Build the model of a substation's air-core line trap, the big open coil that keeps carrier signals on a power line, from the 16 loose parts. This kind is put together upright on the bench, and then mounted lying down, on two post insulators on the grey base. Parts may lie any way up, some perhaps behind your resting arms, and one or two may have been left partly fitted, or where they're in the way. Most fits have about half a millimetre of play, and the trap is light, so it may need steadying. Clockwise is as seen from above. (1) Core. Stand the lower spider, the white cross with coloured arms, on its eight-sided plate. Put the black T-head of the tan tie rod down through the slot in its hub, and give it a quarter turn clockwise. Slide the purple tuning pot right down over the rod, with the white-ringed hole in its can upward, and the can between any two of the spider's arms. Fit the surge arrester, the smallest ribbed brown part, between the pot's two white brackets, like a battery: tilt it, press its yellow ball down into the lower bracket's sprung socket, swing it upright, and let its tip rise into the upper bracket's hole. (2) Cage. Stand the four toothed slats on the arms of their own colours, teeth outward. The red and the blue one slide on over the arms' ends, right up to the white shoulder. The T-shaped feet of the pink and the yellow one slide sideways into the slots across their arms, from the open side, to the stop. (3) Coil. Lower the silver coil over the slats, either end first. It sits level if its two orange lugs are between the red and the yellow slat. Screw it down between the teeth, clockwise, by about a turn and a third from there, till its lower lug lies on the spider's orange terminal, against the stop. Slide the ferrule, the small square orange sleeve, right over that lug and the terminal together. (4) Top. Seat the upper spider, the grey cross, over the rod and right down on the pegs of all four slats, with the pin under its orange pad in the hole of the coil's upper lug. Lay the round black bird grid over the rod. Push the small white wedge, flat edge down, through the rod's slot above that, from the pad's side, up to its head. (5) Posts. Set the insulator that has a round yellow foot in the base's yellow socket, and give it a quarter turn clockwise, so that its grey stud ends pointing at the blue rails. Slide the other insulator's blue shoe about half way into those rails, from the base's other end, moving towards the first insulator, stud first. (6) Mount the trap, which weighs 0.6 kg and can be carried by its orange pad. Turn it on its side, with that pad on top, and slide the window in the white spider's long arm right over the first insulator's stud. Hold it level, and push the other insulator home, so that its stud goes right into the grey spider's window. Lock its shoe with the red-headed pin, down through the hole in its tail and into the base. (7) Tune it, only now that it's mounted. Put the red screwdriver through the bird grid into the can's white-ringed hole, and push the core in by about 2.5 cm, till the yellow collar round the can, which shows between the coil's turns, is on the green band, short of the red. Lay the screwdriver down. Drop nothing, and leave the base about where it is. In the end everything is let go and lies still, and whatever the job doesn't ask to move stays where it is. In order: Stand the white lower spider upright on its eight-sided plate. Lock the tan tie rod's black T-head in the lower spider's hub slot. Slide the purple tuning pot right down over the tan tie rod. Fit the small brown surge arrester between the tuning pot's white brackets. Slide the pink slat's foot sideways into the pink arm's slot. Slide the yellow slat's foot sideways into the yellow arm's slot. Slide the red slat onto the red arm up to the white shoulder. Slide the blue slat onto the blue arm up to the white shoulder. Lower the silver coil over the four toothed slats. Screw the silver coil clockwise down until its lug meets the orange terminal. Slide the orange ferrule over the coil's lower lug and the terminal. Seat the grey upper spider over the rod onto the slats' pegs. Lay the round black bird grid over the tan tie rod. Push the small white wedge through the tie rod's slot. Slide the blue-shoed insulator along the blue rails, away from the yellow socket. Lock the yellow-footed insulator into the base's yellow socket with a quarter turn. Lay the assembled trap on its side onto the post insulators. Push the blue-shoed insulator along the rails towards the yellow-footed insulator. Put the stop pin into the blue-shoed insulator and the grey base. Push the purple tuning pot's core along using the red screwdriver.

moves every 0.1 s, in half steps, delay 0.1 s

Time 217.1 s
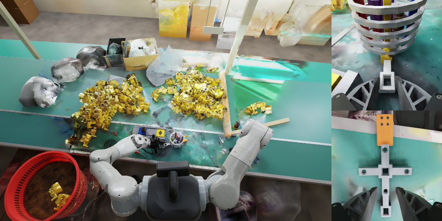C557 R621815358501600495400501499032e595681335 L496826382578561515519500402022e408737322

R501550496497502501500
R500542494
R501532496
R501522498
R501516498
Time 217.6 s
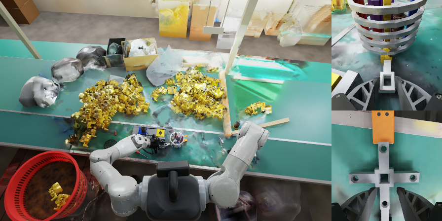C557 R621825357500600494400500500034e595689337 L496826382578561515519500402022e408737322

R501508498
hold
hold
hold
R502500501501500498467
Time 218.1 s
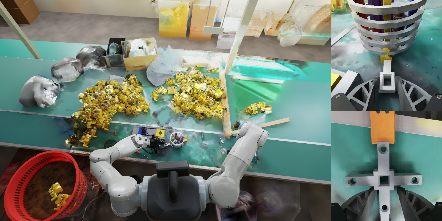C557 R621826357500600494400500500034e596691338 L496826382578561515519500402022e408737322

R502500501501500498467
R499500497500500500481
R498500499500500500488
R500500500500500500488
R500500500500500500487
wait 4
R500486500
R498472499
